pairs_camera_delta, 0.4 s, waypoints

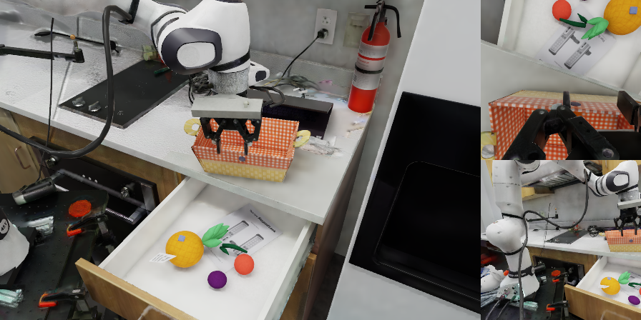R -18 -24 858, 3 80 60, -99 -5 13, 62. Camera 836, 0 -78 -62

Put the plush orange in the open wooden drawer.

position x=+19 y=-78 z=+11 rotation rx=+1.3 ry=-1.2 rz=+1.9 grip=+1
